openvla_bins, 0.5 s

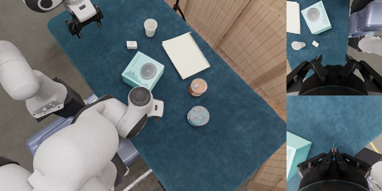R -4 92 891, 2 27 96, -11 96 -27, 3. L -228 -276 774, 1 28 96, -81 57 -16, 85. Camera 968, 0 -28 -96

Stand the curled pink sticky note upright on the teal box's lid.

127 128 129 128 128 128 0 128 128 128 128 128 128 255
